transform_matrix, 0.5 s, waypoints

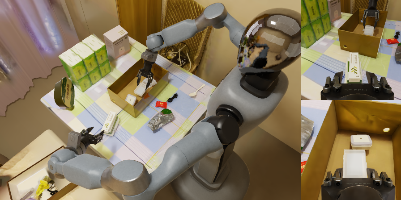R 534 43 63, -11 52 -85, 98 19 -1, 56. L 474 436 165, 31 -71 -63, -92 -40 0, 58. Camera -27 612 1170, 35 -41 -84, -76 -66 0
right matrix: -0.155 0.982 -0.109 0.534 0.836 0.189 0.515 0.043 0.527 -0.011 -0.850 0.063; gripper: 0.056
left matrix: 0.250 -0.917 0.311 0.474 -0.578 -0.399 -0.712 0.436 0.777 -0.002 -0.630 0.165; gripper: 0.058

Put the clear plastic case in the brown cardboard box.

right matrix: -0.144 0.983 -0.110 0.534 0.835 0.181 0.520 0.043 0.531 -0.017 -0.847 0.027; gripper: 0.079
left matrix: 0.250 -0.917 0.311 0.474 -0.577 -0.399 -0.712 0.436 0.777 -0.002 -0.629 0.165; gripper: 0.059
